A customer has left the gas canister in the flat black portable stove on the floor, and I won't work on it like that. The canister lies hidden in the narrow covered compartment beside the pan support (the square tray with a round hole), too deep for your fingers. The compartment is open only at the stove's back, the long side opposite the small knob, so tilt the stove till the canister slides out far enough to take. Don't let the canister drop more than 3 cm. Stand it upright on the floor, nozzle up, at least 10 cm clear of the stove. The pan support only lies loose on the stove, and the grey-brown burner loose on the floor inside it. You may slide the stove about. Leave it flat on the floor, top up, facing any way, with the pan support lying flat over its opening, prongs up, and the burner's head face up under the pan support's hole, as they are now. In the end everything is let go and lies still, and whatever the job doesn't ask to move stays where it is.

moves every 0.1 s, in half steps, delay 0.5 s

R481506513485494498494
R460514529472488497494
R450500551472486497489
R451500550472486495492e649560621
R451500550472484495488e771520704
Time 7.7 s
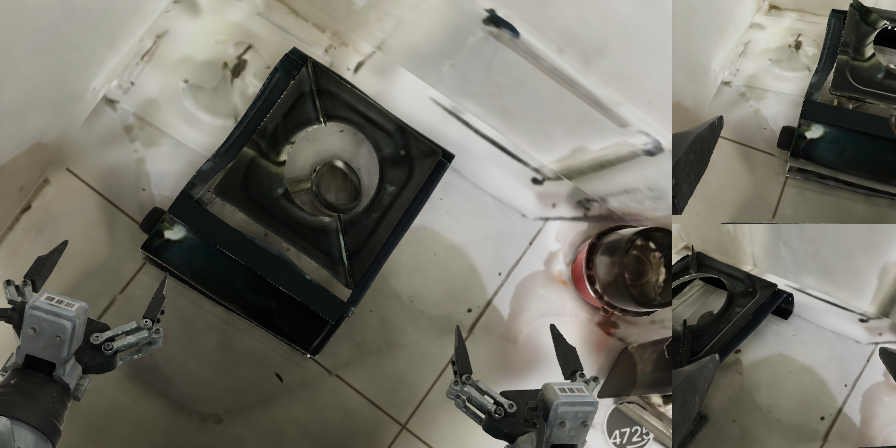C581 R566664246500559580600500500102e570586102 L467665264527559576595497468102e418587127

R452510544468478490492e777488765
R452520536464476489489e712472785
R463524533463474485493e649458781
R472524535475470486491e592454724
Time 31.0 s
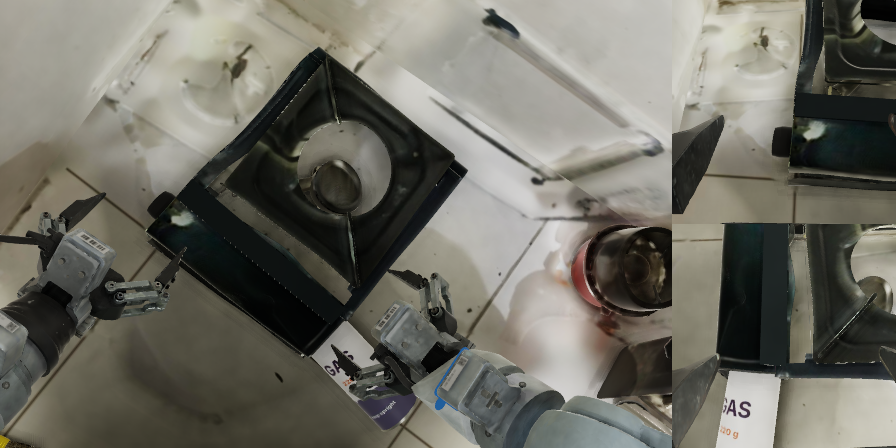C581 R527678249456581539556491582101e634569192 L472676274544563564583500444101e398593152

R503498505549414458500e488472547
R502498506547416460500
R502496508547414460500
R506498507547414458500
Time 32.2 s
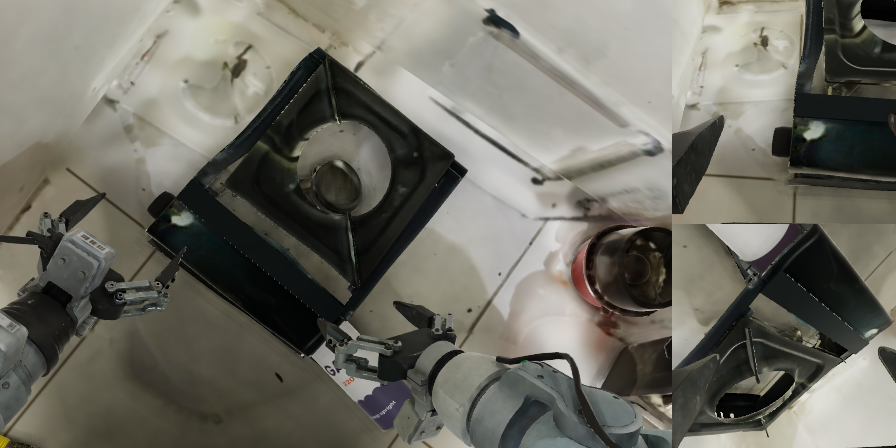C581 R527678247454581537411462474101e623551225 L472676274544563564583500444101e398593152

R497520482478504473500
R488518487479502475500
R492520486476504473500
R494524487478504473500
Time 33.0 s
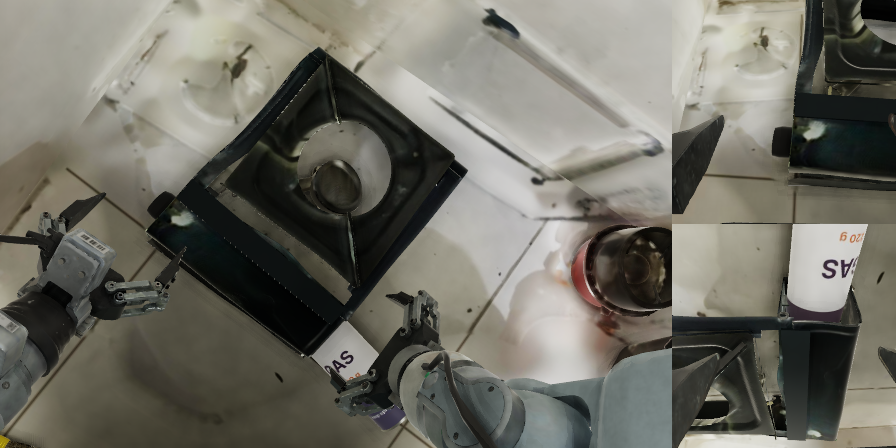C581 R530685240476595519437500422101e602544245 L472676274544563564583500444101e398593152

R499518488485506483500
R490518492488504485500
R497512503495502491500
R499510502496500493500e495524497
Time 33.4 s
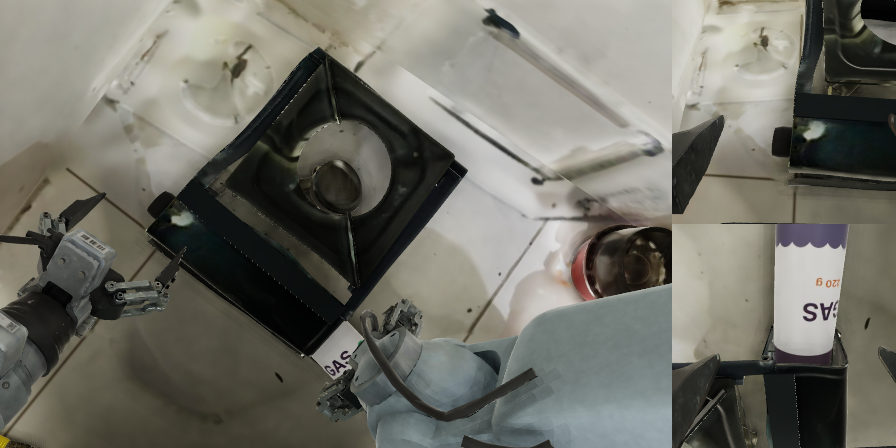C581 R530690235495600503435499424101e590547251 L472676274544563564583500444101e398593152

R499510496491502490500e493526496
R496510493491504490500
R496510499494502491500
R497512497491502490500
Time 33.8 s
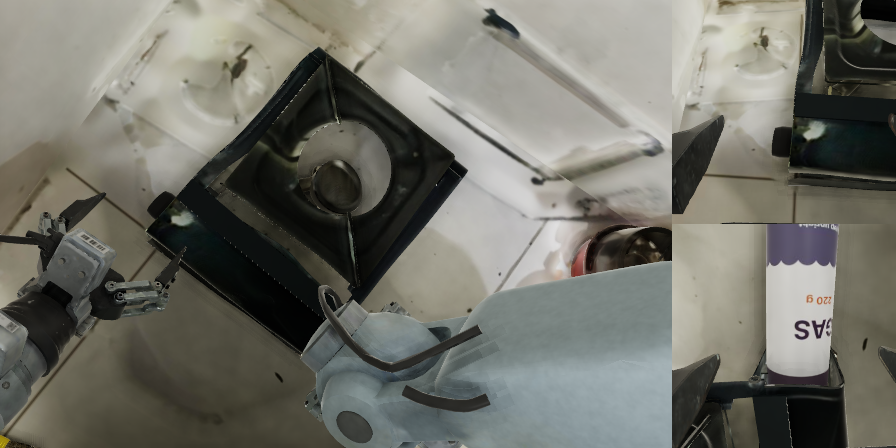C581 R530693232506600494433499426101e587554251 L472676274544563564583500444101e398593152

R498510501494502491500
R496504507
R498502507
R497500505e505506497
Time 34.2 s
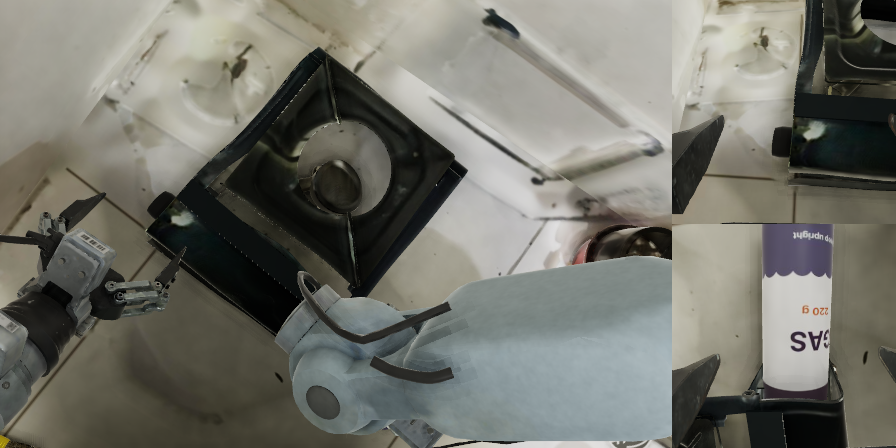C581 R530695230513598487432499427101e584558251 L472676274544563564583500444101e398593152

R497500503e507506496
R497500505
hold
hold
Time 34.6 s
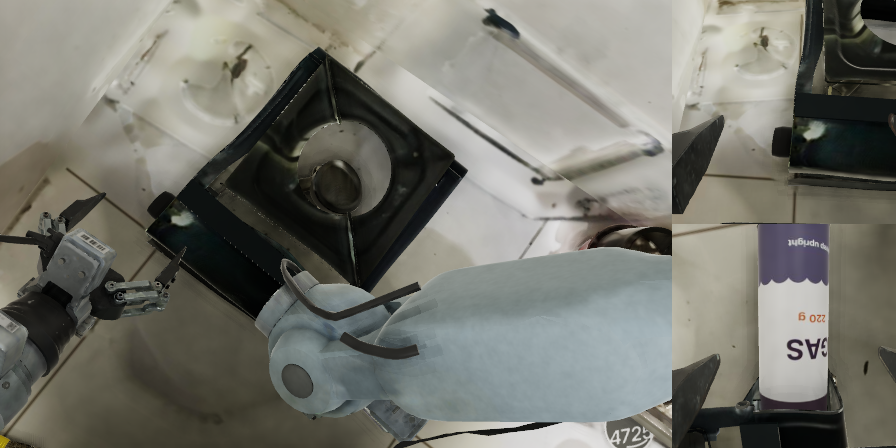C581 R530696229517597483431499427101e580559252 L472676274544563564583500444101e398593152

hold
hold
hold
hold
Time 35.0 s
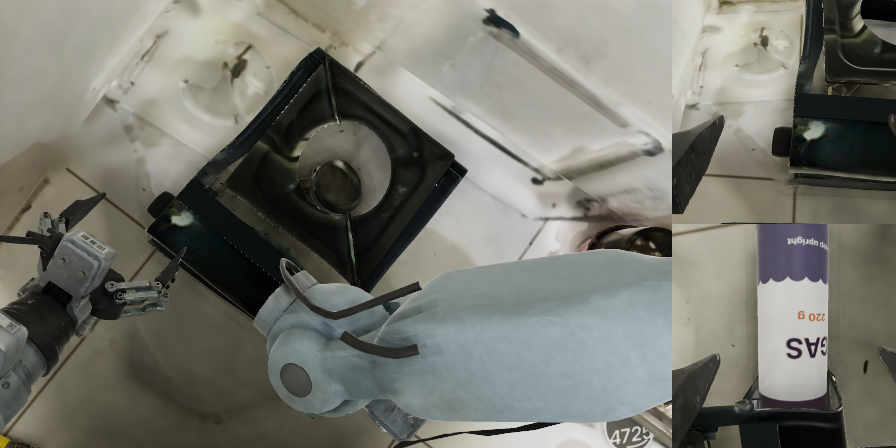C581 R530696229517597483431499427101e581560252 L472676274544563564583500444101e398593152

R507528494498502499500
R514558490497504495500
R514548490497504495500
R512548491
R512558492498502499500
R514564484
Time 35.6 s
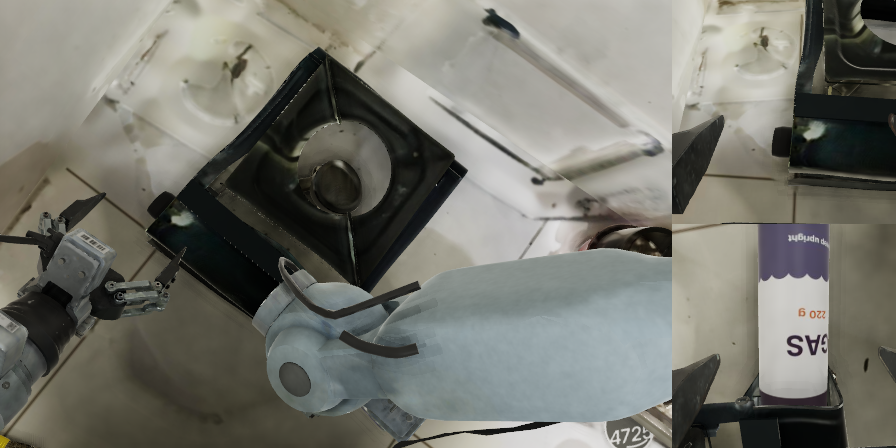C581 R530697229517597483431499427101e581561252 L472676274544563564583500444101e398593152

R513556488e496546478
R509532494499500498460e502530485
R502510493498502499460
R499500502500502500460
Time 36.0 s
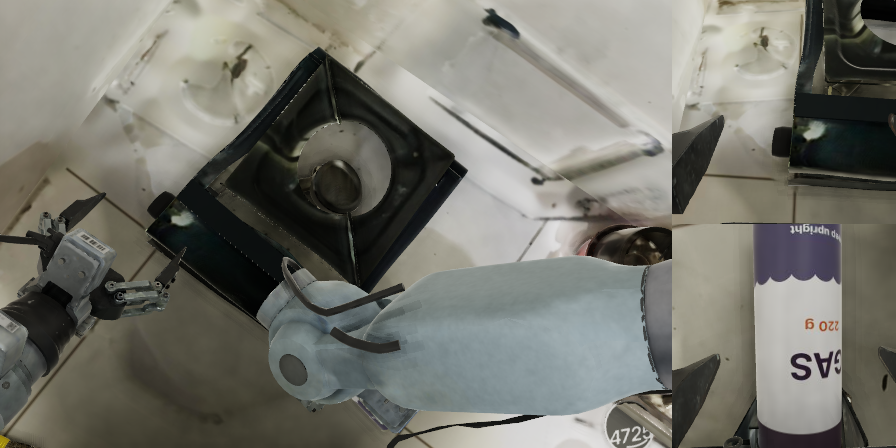C581 R532707228518597481430500429101e579568250 L472676274544563564583500444101e398593152

R500500500500500500460
R500500500500500500460
R500500500500500500460
R500500500500500500460
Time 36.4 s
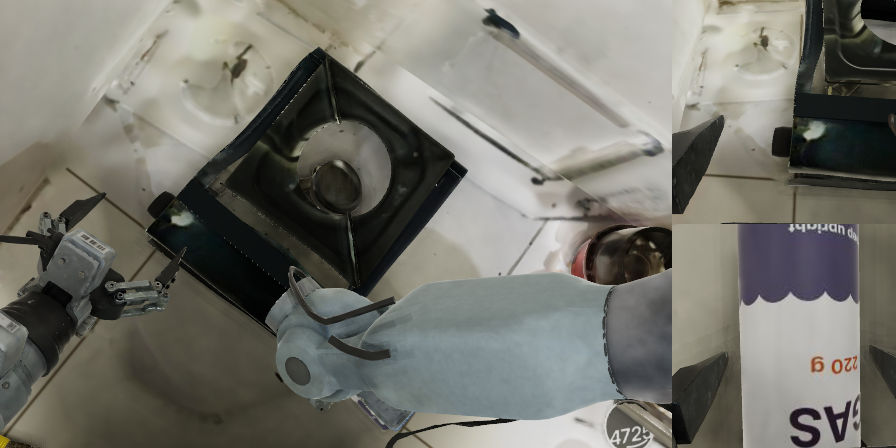C581 R534716226519596480430500429082e578575246 L472676274544563564583500444101e398593152

R513496486
R526494472
R544492455
R551492451
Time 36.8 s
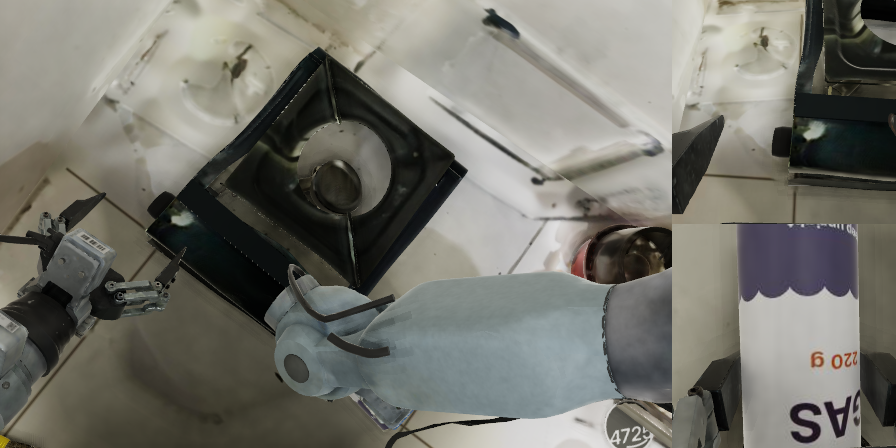C581 R534716226519596480430499429065e578575246 L472676274544563564583500444101e398593152

R535492468
R531482477
R533472483
R535476482
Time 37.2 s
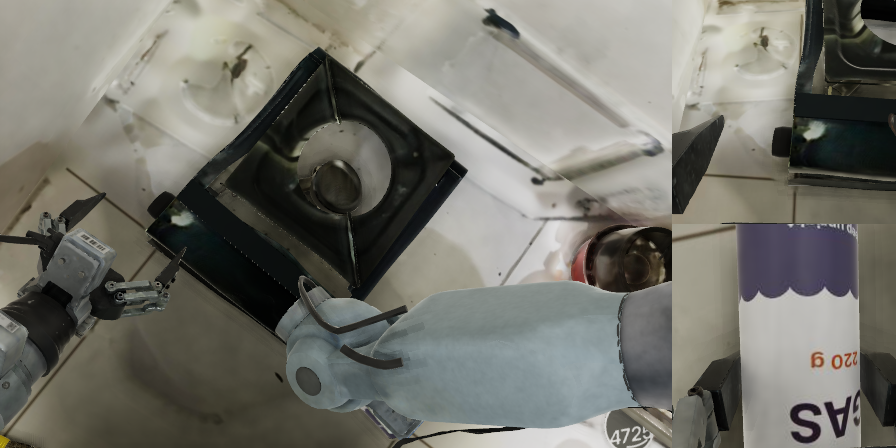C581 R537716222519596480429499429065e581575246 L472676274544563564583500444101e398593152

R528448495
R531418506
R523438510
R505476505e505474509
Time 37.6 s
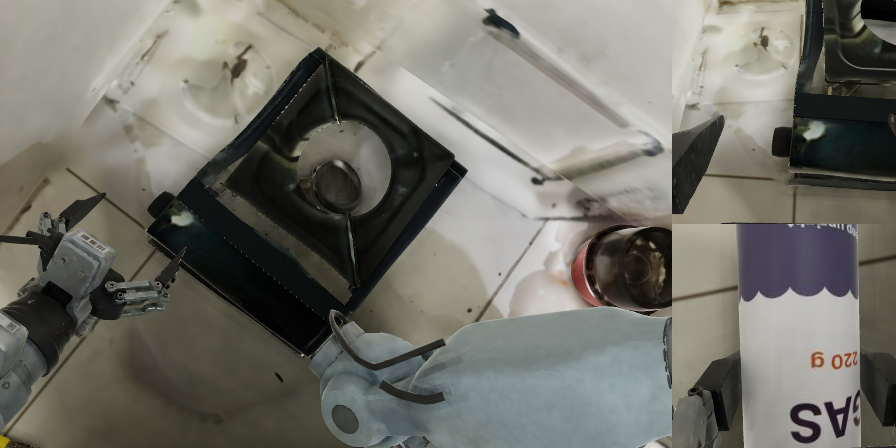C581 R545714214519596480429499429065e588573244 L472675274544563564583500444101e398593152

R499494502e494490508
R500496506
R500496506
R500496506
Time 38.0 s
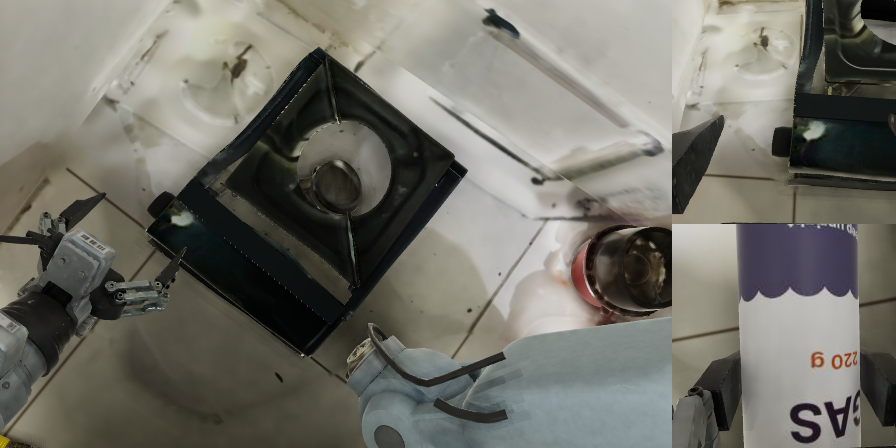C581 R551704213520596480429500429065e595566244 L472675274544563564583500444101e398593152

R501496504
hold
hold
hold
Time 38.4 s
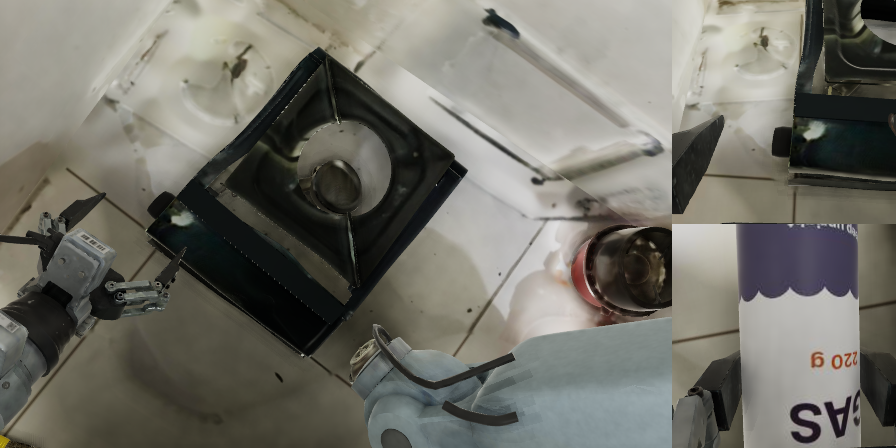C581 R551702213519596480429499429065e595564244 L472675274544563564583500444101e398593152

hold
R503496505514506505490
R508490508528510511490
R515484500530512513490
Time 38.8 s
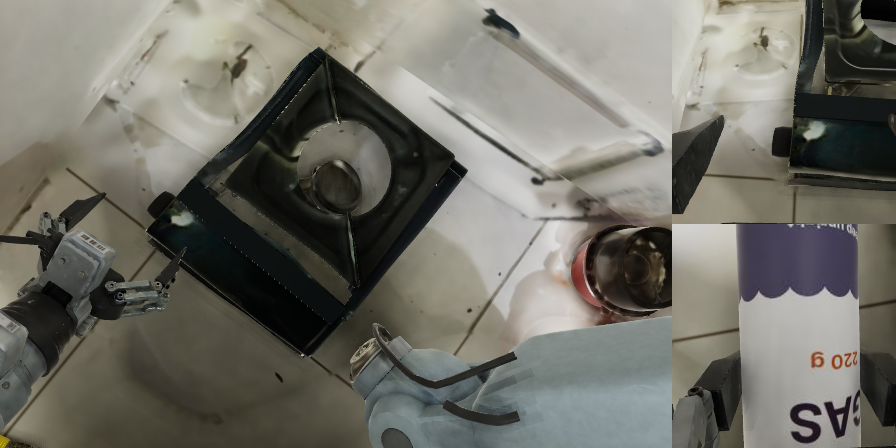C581 R551702213519596480430499429065e596563244 L472675274544563564583500444101e398593152

R511482495528512513490
R508484498530512513490
R508486492528512513490
R508488483526512514490
R511488487528514513490
R513490488528514513490
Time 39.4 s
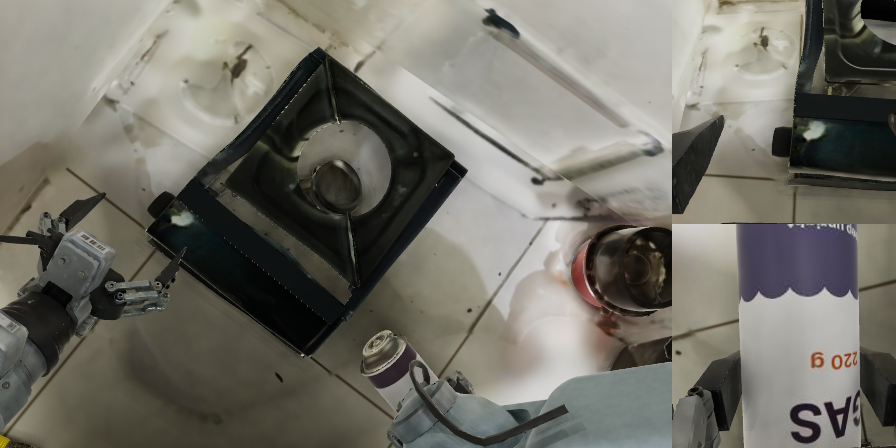C581 R553700217512599498424508435065e604562239 L472675274544563564583500444101e398593152

R513490488528514513490
R524494498528514511490
R532496502528516511490
R545498513528518511490
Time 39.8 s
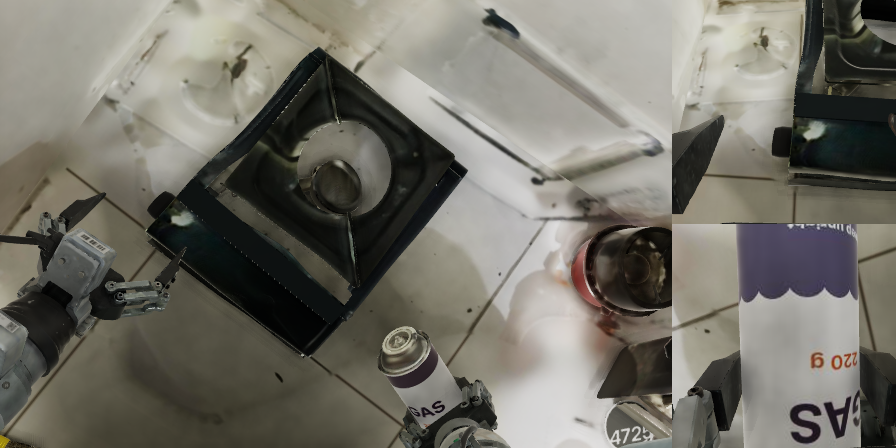C581 R555697220503598521418515445065e613563232 L472675274544563564583500444101e398593152

R547500514528518511490
R551500519527518509490e539520421
R550502517527518509490e540522410
R553500521530520511490
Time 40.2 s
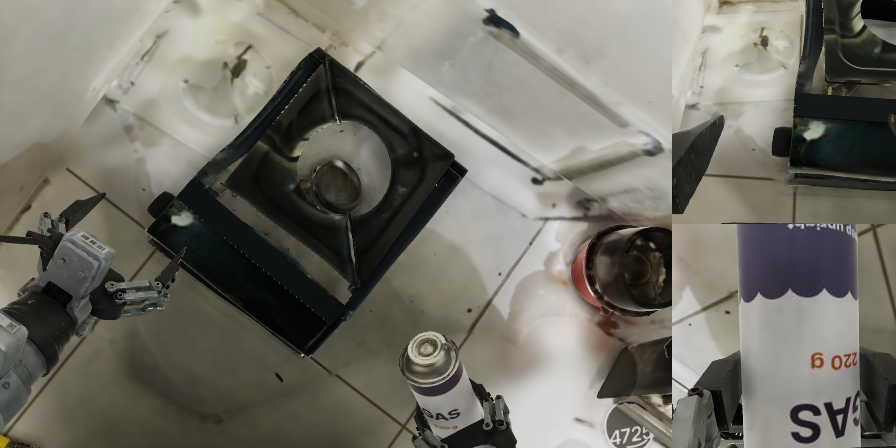C581 R558694222497590543411518457065e619567223 L472675274544563564583500444101e398593152

R549500522530518511490
R548502524527516509490e516526427
R545502527527516509490e517528410
R542504532527518509490
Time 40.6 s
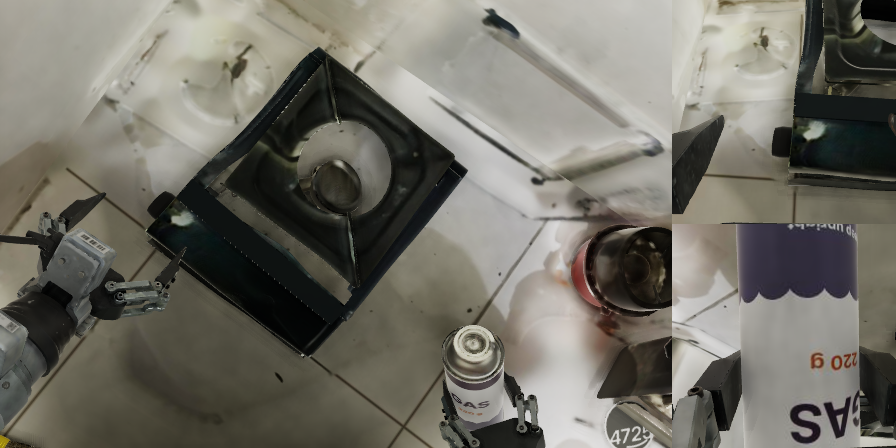C581 R567693228496579562405517472065e626570211 L472675274544563564583500444101e398593152

R531506537525514510490
R530508542525514508490
R534508543524516506490
R534508541523514508490
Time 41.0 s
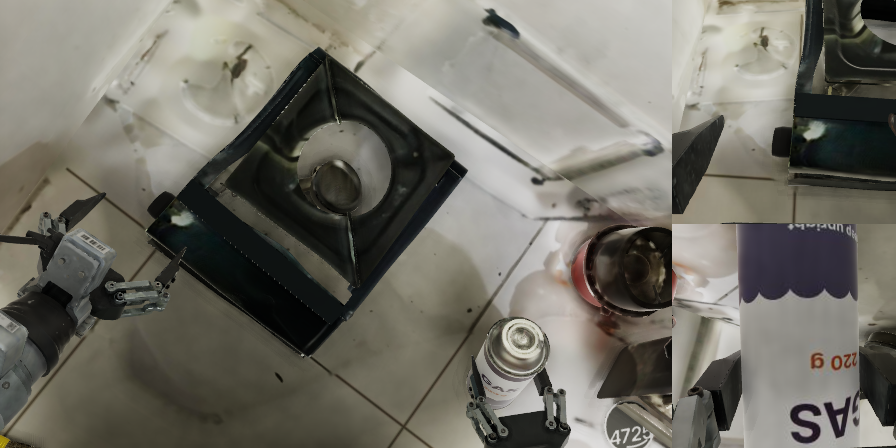C581 R575691234499563577402513487065e630574197 L472675274544563564583500444101e398593152

R533508537522514506490e442554356
R532508518513512503490
R529518509509510502490
R518518514511506503490e437540422
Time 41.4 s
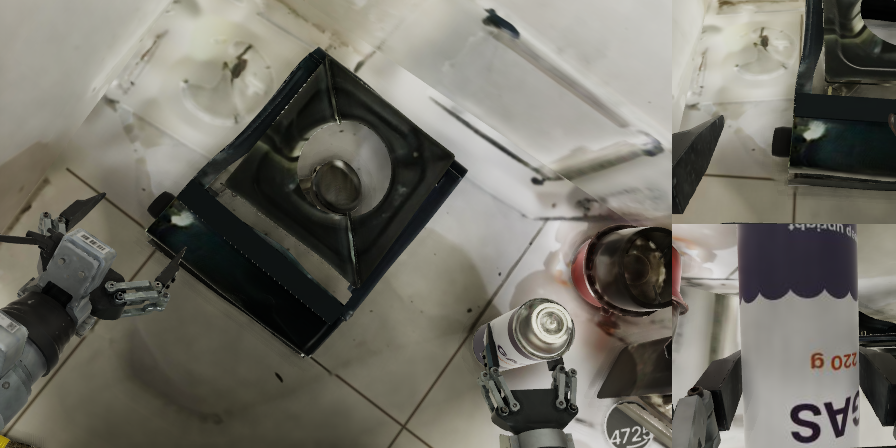C581 R580692244502548588400507498065e630581175 L472675274544563564583500444101e398593152

R515516508509506502490e441536435
R521520494502506499490
R513520494
R502520493
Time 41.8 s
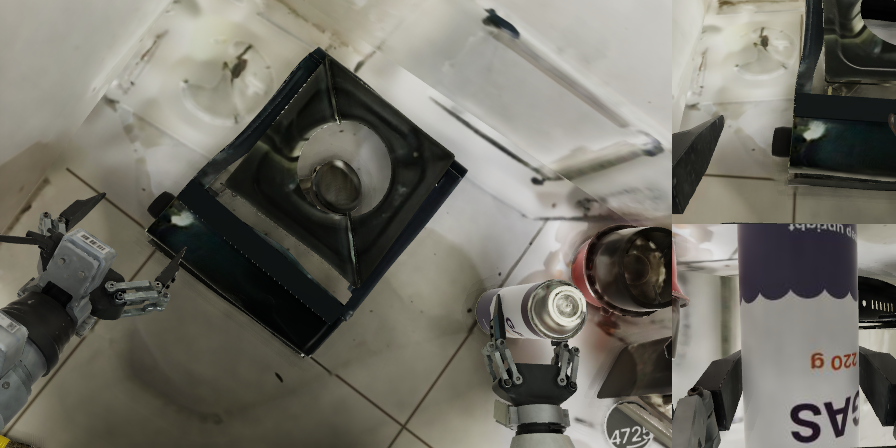C581 R583693251506536593400502506065e621590153 L472675274544563564583500444101e398593152

R502518493e471516479
R504512493e475510476
R504512493
R504516491
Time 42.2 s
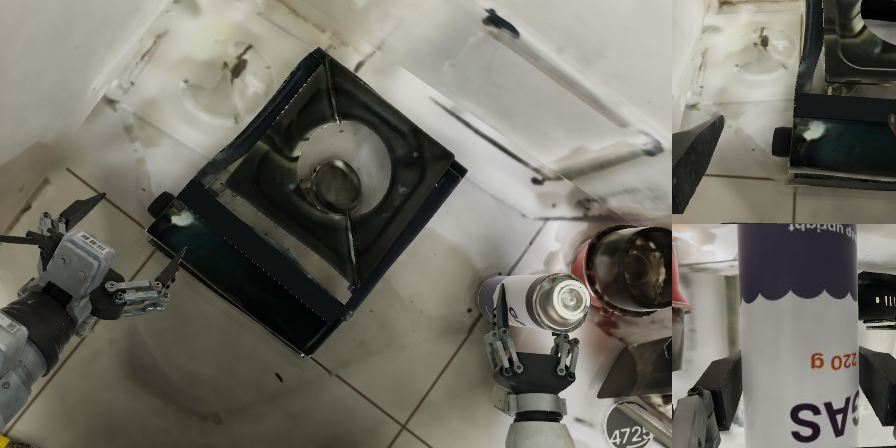C581 R585696254508532594400501509065e612596144 L472675274544563564583500444101e398593152

R500514492
R500512494e479508485
R502512493e484506486
R505510486
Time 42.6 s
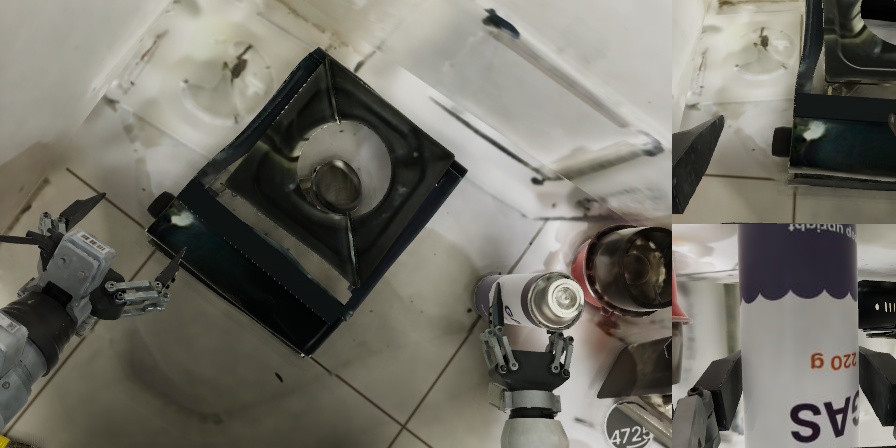C581 R585698254509532594400500509065e608599141 L472675274544563564583500444101e398593152

R504510484
R504510484
R504510484
R503510487
